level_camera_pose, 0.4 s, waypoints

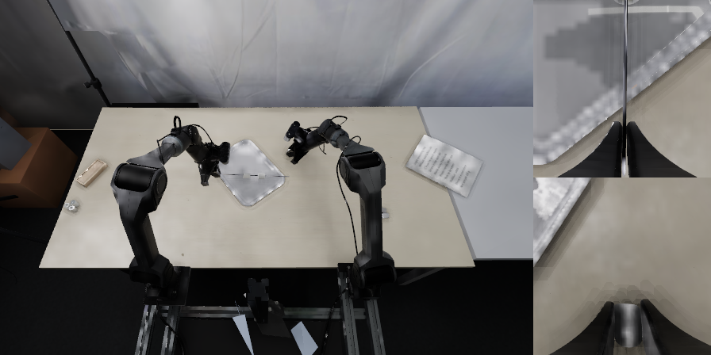R 91 905 650, -53 82 21, 40 2 92, 18. L -179 863 524, 26 97 0, -3 0 -100, 2. Camera 930, 0 86 51, 100 0 0
R523726413447582521540502592018 L455716381526597500497500400002

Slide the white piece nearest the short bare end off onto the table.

R523727414447582523541500591013 L455716381526597500496500400000
